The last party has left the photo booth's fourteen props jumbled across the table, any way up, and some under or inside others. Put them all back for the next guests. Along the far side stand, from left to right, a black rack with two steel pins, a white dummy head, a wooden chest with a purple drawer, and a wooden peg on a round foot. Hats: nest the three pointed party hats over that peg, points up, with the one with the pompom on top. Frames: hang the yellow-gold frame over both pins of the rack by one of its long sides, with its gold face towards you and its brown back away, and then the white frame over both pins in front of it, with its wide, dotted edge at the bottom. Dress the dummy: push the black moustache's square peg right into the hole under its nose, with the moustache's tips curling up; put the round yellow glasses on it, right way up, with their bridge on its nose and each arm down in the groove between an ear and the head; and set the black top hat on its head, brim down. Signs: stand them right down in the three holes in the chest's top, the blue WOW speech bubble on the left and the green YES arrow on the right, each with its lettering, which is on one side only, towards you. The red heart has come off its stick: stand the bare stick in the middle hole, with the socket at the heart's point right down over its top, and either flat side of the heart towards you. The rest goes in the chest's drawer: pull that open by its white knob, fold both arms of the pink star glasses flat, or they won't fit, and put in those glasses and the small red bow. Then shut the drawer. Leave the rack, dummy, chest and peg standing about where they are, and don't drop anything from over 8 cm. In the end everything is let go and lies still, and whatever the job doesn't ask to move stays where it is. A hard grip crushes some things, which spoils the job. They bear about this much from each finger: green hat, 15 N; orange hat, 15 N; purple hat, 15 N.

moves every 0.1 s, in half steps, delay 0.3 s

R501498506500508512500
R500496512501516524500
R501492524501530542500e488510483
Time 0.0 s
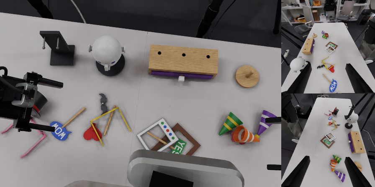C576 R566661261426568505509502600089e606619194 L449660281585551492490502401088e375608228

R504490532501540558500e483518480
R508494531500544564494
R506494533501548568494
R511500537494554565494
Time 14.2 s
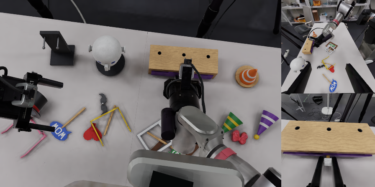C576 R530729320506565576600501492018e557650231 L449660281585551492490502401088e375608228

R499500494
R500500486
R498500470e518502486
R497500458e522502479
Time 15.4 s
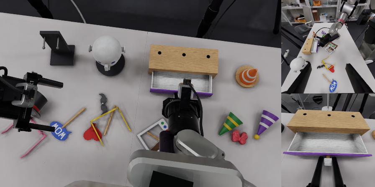C576 R528728303506565576600501492018e563652220 L449660281585551492490502401088e375608228

R500500496500500500514
hold
hold
R502502498
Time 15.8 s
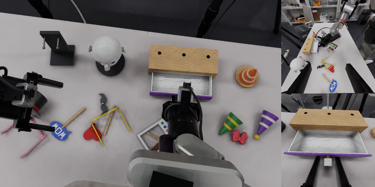C576 R528728302506564576600501491035e564652218 L449660281585551492490502401088e375608228

hold
R501496490
R500488484
R496476470
R495466458
R496474464
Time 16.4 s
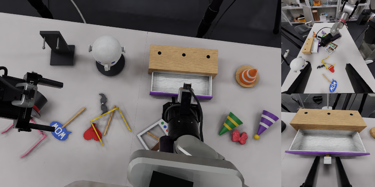C576 R528727300506564576600501491035e565652216 L449660281585551492490502401088e375608228

R497484476
R499492488
R500498496
hold
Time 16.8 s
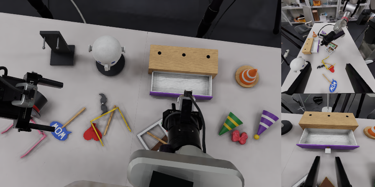C576 R528722294506564576600501491035e568651211 L449660281585551492490502401088e375608228

hold
L496516497505504507500
L493530491510508517500
L488558481518516532486
L479580474524524545486
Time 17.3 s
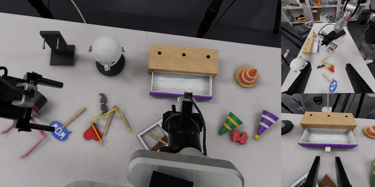C576 R527721293506564576600501492035e569651210 L448661281584553492489503401088e374607228

L472584469528528549480
L468584470530530549486
L458578469530530545482
L452568474529532541487
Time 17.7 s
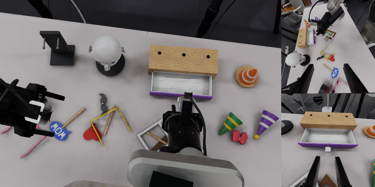C576 R527721293506564576600501492035e569651210 L443676277563578493471515406069e373603230

L447564476527526541484
L445558479527522539490
L443554481527518535486
L441554481525514535490
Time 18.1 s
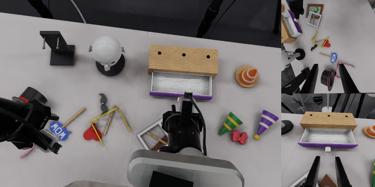C576 R527721293506564576600501492035e569651210 L430693272529596505443521421044e373603228

L446560487522512533489
L455566492522510528493
L473558497510506515500
L494546499
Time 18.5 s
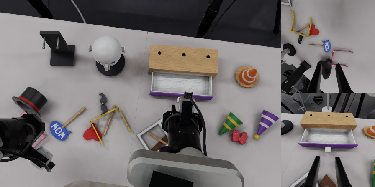C576 R527721293506564576600501492035e569651210 L420704270508598520431519431030e375608222

L501522508
L500508502
L500500502
hold
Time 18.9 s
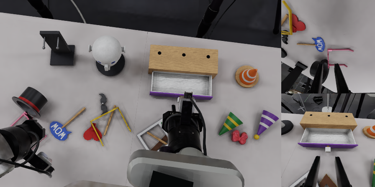C576 R527721293506564576600501492035e569651210 L416713270502597524428518433027e378615217

hold
L502510502
L502520504
L503538508
L504550514500498502500
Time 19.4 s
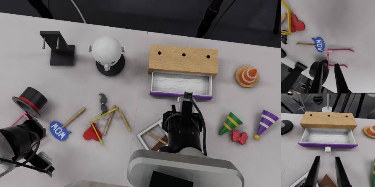C576 R527721293506564576600501492035e569651210 L416714270502597524428518433027e379617217

L503544512
L501532510
L499520504
L500510502
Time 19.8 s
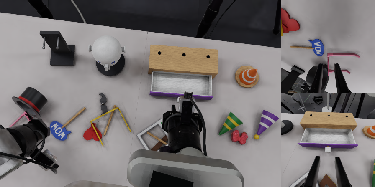C576 R527721293506564576600501492035e569651210 L417722272501597524428517432027e382622218

L502504502502500500473
L500502502502500500473
L500500500500500500488
hold
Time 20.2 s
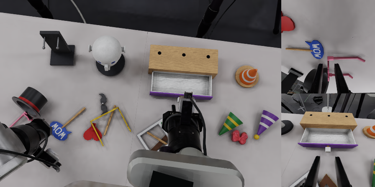C576 R527721293506564576600501492035e569651210 L417725273501597524428518433013e384624219

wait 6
R496496499504496500500 L498492500
R492490497508490501500 L498482500
R485482494514482502500 L502462500
R481476490519474504500 L504446498498502498498
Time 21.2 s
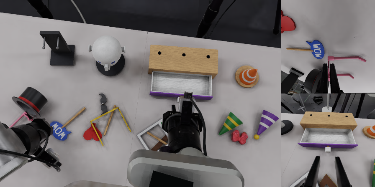C576 R527721293505563577600501493035e570651210 L417725273501597524428517433004e383623219

R476472487523468503493 L515426478487510496498
R474468487525466503493 L525414461477516493498
R472466485523464505492 L539416445470522488498
R474466487523464505495 L547420438466526484498
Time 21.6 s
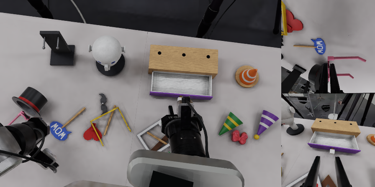C576 R523715292486550586599503514031e576648208 L419711269504599517426514434004e378614222

R474466487523464505493 L567428455474532469498
R472466489523464505495 L584436477485536458498
R472464487523460505493 L589454503500534450498
R470462488523458505495 L592468523511530442497
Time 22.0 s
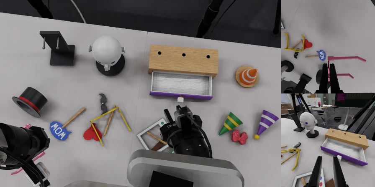C576 R517708290464535586593504537023e583645210 L429697258519598494417513446004e373603228

R470460488525456505493e523476556 L583478522515526444497
R468460486525454507495 L583482516520524447498
R470460486527454507494 L579482506526522448498
R470460486529454508500 L577480502530522450498
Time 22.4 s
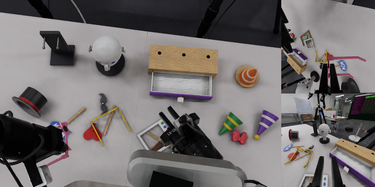C576 R511699287438518576577500563014e588640220 L448689260555583489418550470004e373602231

R468460488529454508500 L572482495532522452497
R464462488529452508500 L571482489536522451497
R459468495523462507494 L567482486536520453497
R456478502517474504494 L563482486535520455497
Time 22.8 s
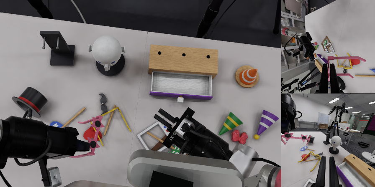C576 R505691283415500553552489584007e588637232 L465685260580559491441581500004e378614224

R464488503508488503500 L547486492526514466497
R474496505 L534490498517508478497
R486500504 L516496500509504489497
R494498503 L504500501
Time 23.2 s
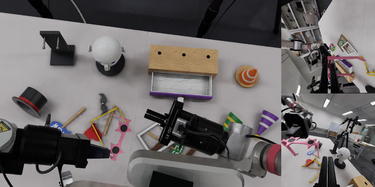C576 R497685283406491534535479591000e583636241 L478681257594533490471591528004e386627216

hold
hold
hold
hold
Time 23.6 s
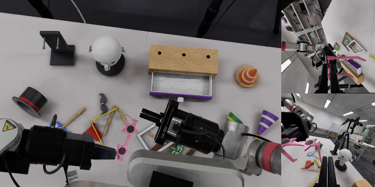C576 R496686283406491534535479591000e581636242 L480681256595529489475591532004e389630215

R487498506
R477496511
R464502503
R455512492
R462514467
R475512449
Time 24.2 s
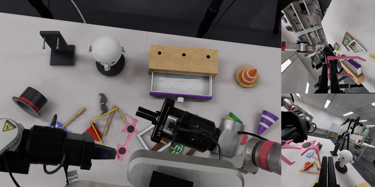C576 R491685285406491534535479591000e580638242 L480680256595529489476591532004e389630215

R486498449
R493486461
R503486477
R502490486
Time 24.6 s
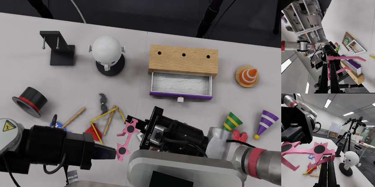C576 R485687276406491534535479591000e578640240 L480680256595529489476591532004e389630215

R501496494
hold
hold
hold
